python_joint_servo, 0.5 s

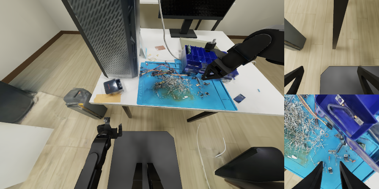R joints -98 66 108 -120 -94 -20 68, 479 -274 70, 13 14 -98, 54 -84 -4, 31. L joints -37 -5 0 111 4 1 -33, 309 222 -233, 65 0 -76, -1 -100 0, 99. Torso joints 120. Base. Camera 220 27 349, 50 0 -87, 0 -100 0
right.servo_j([-1.718, 1.159, 1.878, -2.091, -1.648, -0.344, 1.179])
right.gripper.move(0.031)
left.servo_j([-0.648, -0.079, 0.006, 1.937, 0.070, 0.018, -0.581])
left.gripper.move(0.099)
torso.move(0.120)
base.move(0.000, 0.000, 0.000)

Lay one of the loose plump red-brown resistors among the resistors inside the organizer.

right.servo_j([-1.705, 1.134, 1.908, -2.128, -1.629, -0.467, 1.208])
right.gripper.move(0.030)
